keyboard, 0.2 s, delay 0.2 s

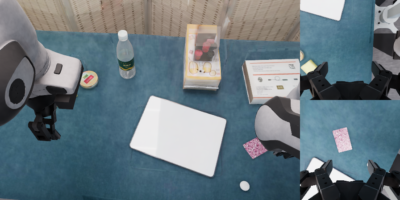R 340 676 270, 1 100 0, 22 0 -98, 70. L -204 529 264, 3 100 -1, -8 -1 -100, 85. Camera 832, 0 86 51, 100 0 0

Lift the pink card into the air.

R> d8 f25 w9 q3
